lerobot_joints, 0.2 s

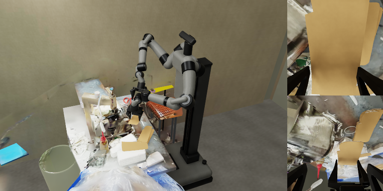R joints 49 136 76 -146 -54 -29 -20, 347 -36 214, 35 40 -85, -76 66 -1, 89. L joints -36 46 -54 -117 -39 18 -84, 416 99 154, 0 -1 -100, -82 57 -1, 67. Camera 812 1451 1320, -27 -78 -56, -95 32 0
{"right_j1.pos": 48.6, "right_j2.pos": 136.3, "right_j3.pos": 75.9, "right_j4.pos": -145.7, "right_j5.pos": -53.7, "right_j6.pos": -29.3, "right_j7.pos": -19.9, "right_grip.pos": 99, "left_j1.pos": -36.1, "left_j2.pos": 45.8, "left_j3.pos": -53.9, "left_j4.pos": -116.8, "left_j5.pos": -39.4, "left_j6.pos": 17.7, "left_j7.pos": -83.8, "left_grip.pos": 75}

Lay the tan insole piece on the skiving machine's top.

{"right_j1.pos": 48.8, "right_j2.pos": 137.5, "right_j3.pos": 76.2, "right_j4.pos": -145.5, "right_j5.pos": -53.2, "right_j6.pos": -28.2, "right_j7.pos": -20.8, "right_grip.pos": 99, "left_j1.pos": -37.3, "left_j2.pos": 44.7, "left_j3.pos": -53.0, "left_j4.pos": -116.1, "left_j5.pos": -39.1, "left_j6.pos": 15.8, "left_j7.pos": -84.0, "left_grip.pos": 68}
